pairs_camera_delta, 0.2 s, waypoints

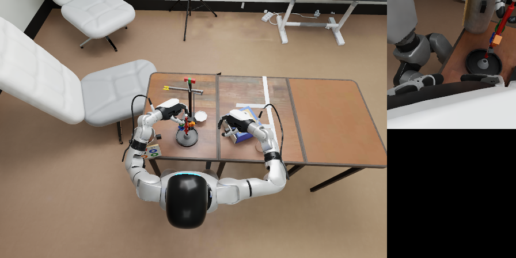R 133 9 1015, -73 54 41, -37 -82 43, 25, tips -19 116 169, -21 153 173, -20 111 95, -39 113 88, -57 125 83. L -35 -45 1032, 69 57 44, 41 -81 42, 11, tips 5 123 166, 5 146 168, 13 112 98, 34 115 95, 53 125 92. Camera 1067, 0 -49 -87

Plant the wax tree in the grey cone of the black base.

R: position x=+0 y=+0 z=+0 rotation rx=+0.0 ry=+0.1 rz=+0.0 grip=+7 thumb thumb_x=+0 thumb_y=+1 thumb_z=+0 index index_x=+0 index_y=-1 index_z=+0 little little_x=+0 little_y=+0 little_z=+0 | L: position x=+0 y=+1 z=+5 rotation rx=-0.1 ry=+1.3 rz=-0.7 grip=-10 thumb thumb_x=+0 thumb_y=+0 thumb_z=+0 index index_x=+0 index_y=+0 index_z=+0
